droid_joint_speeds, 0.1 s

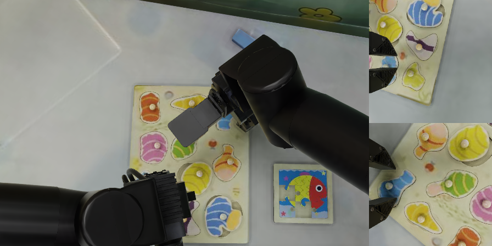R joints -48 -4 97 -42 27 7 50, 396 -47 23, 5 -3 -100, 72 70 2, 47. L joints -32 30 -97 -94 -65 16 -66, 215 61 50, 13 5 -99, -32 95 0, 19. Camera 157 15 1035, 20 3 -98, 13 -99 0

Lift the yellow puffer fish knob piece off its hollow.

[0.00, -0.02, 0.00, -0.04, 0.01, 0.03, 0.01, 0.54, 0.00, 0.00, 0.00, 0.00, 0.00, 0.00, 0.00, 0.82]
